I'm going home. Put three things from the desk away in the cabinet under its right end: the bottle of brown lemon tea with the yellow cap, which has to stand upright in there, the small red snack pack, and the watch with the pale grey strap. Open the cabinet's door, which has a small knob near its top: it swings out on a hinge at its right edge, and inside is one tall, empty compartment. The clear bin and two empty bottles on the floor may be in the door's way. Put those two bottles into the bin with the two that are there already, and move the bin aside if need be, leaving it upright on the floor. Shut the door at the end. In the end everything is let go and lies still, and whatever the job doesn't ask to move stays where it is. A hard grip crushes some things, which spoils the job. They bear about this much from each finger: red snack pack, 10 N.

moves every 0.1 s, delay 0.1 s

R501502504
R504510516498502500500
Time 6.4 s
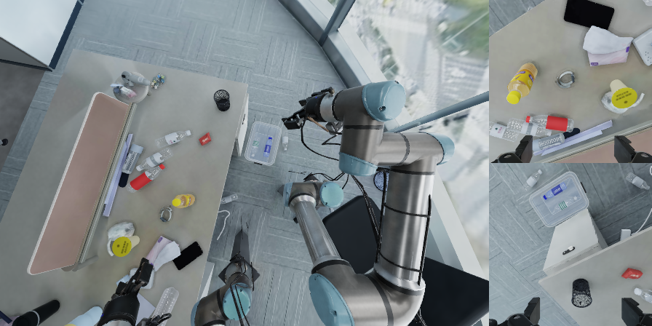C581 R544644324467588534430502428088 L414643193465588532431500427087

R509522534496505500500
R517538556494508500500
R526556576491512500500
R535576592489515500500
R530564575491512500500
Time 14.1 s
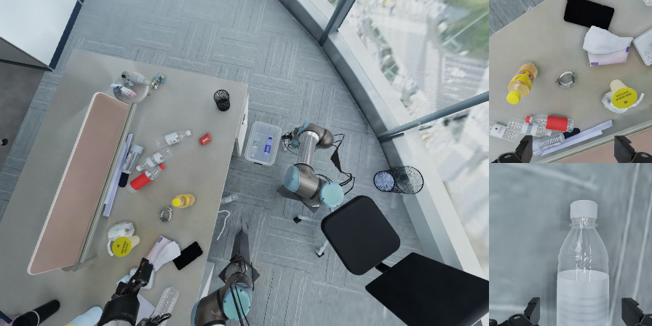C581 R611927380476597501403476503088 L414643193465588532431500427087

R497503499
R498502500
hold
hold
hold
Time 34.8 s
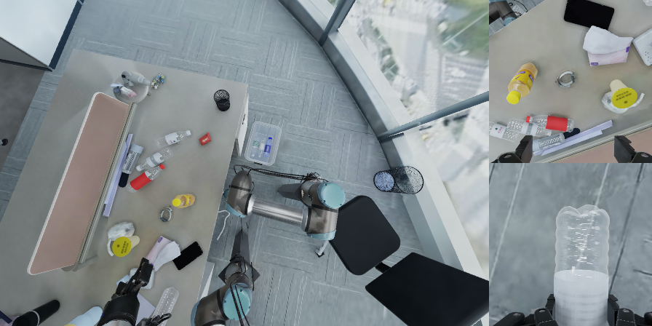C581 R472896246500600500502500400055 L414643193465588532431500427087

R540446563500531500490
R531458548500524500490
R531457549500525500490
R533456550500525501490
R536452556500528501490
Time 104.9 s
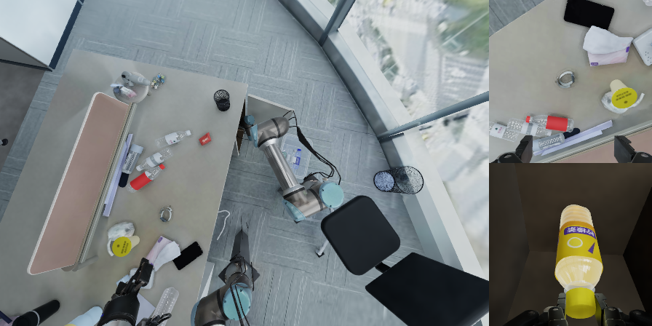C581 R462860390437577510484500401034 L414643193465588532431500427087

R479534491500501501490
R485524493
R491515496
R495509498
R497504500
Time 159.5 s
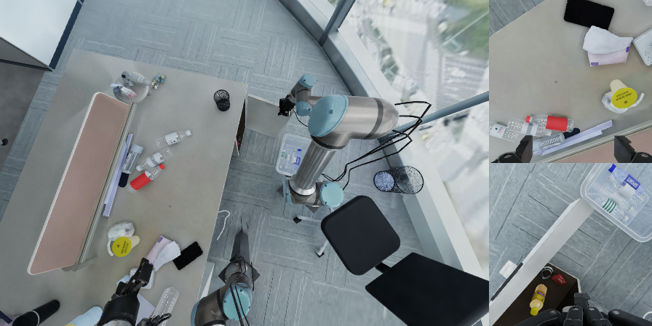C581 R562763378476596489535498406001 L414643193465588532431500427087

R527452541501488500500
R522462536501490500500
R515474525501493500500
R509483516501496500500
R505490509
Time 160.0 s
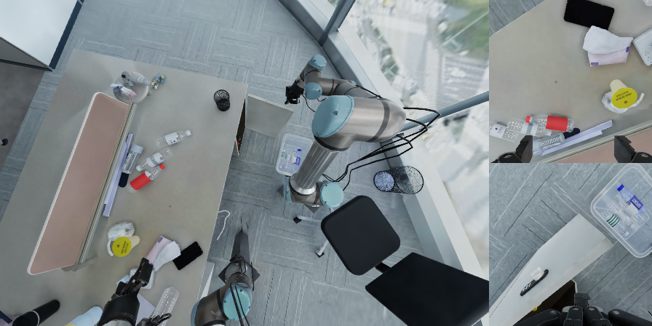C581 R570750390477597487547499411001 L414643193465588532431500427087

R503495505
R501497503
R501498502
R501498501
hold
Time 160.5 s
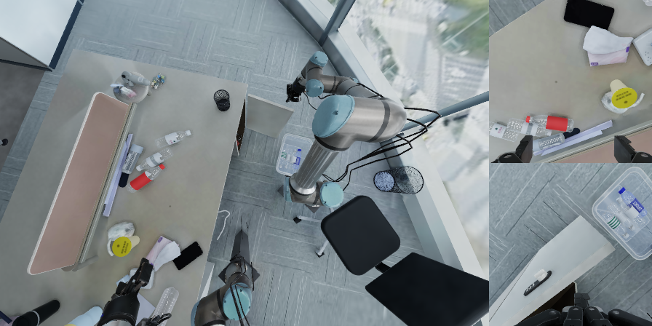C581 R571748391477597487548500412001 L414643193465588532431500427087

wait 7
R506516506
R520548519
R534582528
R538590530
R531574523
R521550514
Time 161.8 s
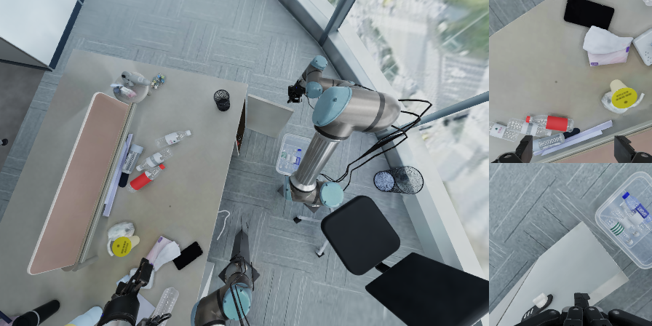C581 R577762397477597488548500412001 L414643193465588532431500427087

R512528507
R506515503
R503507502
R501504501
R501502501
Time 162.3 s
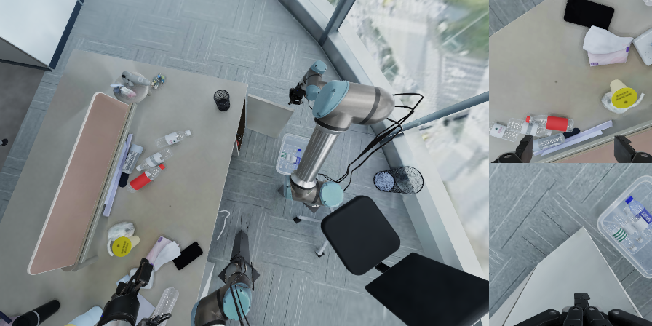C581 R581772399477597488548500412001 L414643193465588532431500427087

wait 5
R497499499
R490500497500502500500
R478501495500504499500
R464503491501507499500
R449504488501510498500
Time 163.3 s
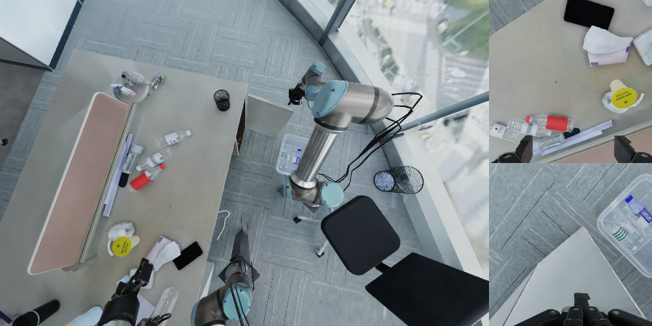C581 R580772399478597488546499411001 L414643193465588532431500427087

R436504482502513498500
R424505476502515498500
R414504470502518499500
R406504462502519499500
R402503455503521500500
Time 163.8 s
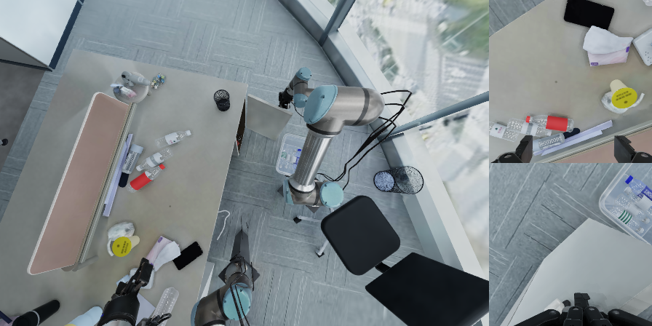C581 R560774394478597492534500406001 L414643193465588532431500427087

R399502447502522501500
R399501440502523503500
R401499434502523504500
R405498429501523505500
R410496426501522506500
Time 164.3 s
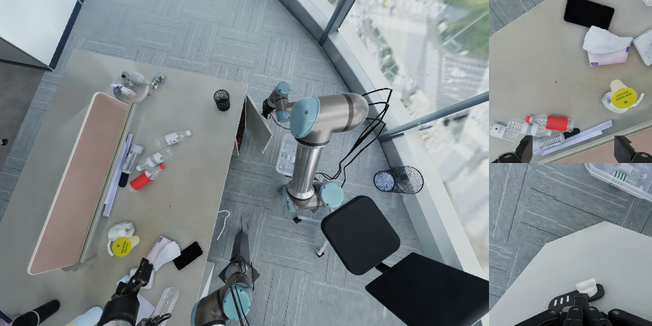C581 R531775378477597500511502401001 L414643193465588532431500427087

R418495424500521507500
R426493425499519507500
R435493428499518507500
R444492434498515507500
R454493442498513506500
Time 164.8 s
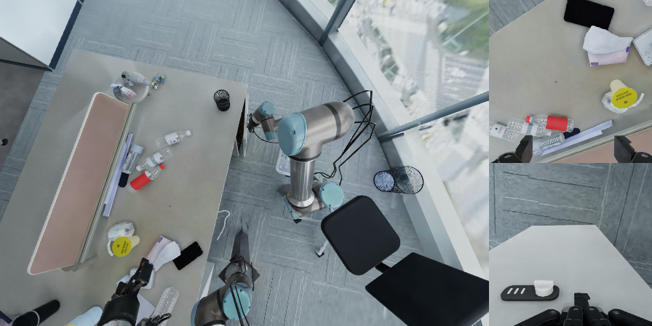C581 R507774357471596505490502401001 L414643193465588532431500427087

R464493452498511505500
R475495464499508504500
R484496477499505503500
R491497486500503502500
R495498493
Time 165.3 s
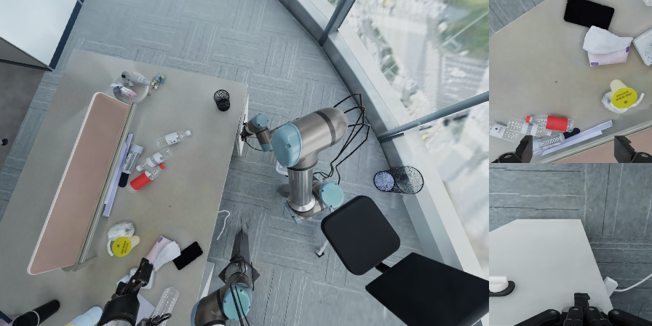C581 R497772344467594507479500402001 L414643193465588532431500427087

R497498496
R498499498
R498499498
R499499499
hold
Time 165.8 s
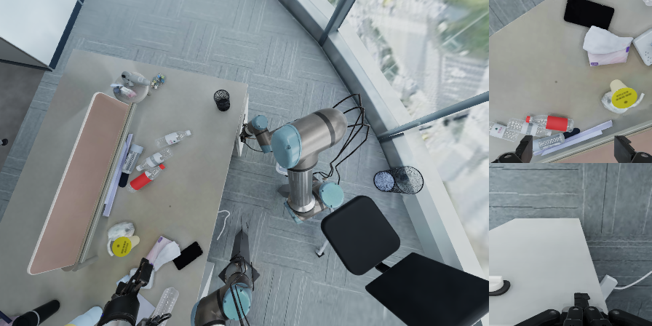C581 R496772342467594508478500402001 L414643193465588532431500427087

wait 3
R507492499
R514484497
R526469495500500500540
R536456493500500500540
R543444491500500500540
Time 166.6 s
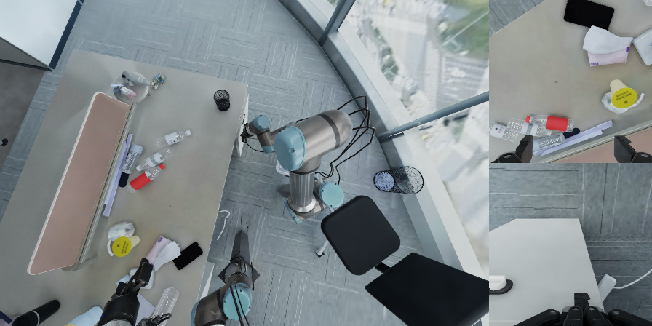C581 R498768342466594508478500402001 L414643193465588532431500427087

R548436490500500500540
R549433489500500500540
R549433489499500500540
R544438490499500499540
R540444491499500499540
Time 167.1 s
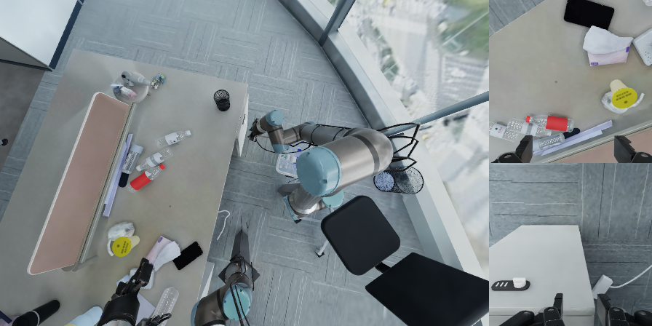C581 R512749339466594508478500402047 L414643193465588532431500427087

R533455492500500500535
R527463493500500500520
R519475495500500500508
R512485497500500500507
R507492499
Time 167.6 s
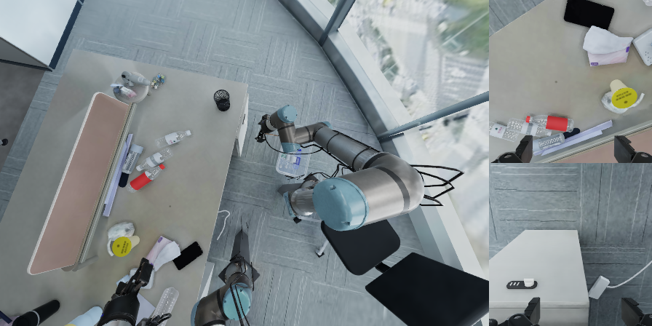C581 R521736337466594507478500402088 L414643193465588532431500427087

R504497499
R502499500
hold
hold
hold
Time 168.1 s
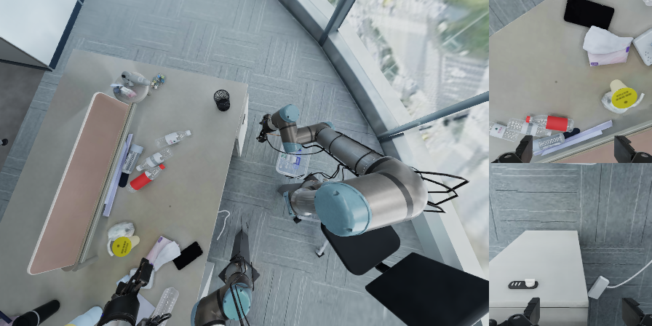C581 R522734336466594507478500402088 L414643193465588532431500427087

hold
hold
hold
hold
hold
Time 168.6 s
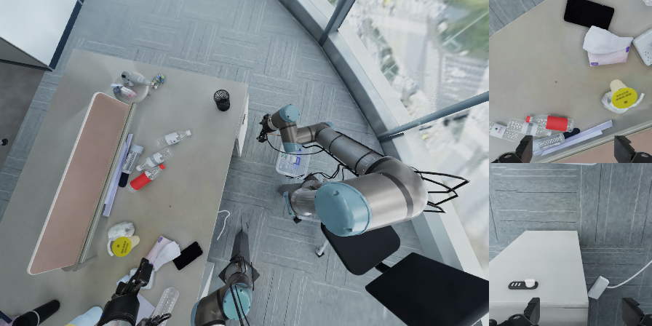C581 R522734336466594507478500402088 L414643193465588532431500427087

hold
hold
hold
hold
hold
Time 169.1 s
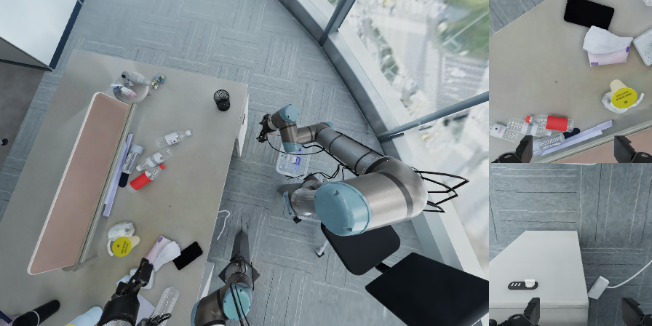C581 R522734336466594507478500402088 L414643193465588532431500427087

done
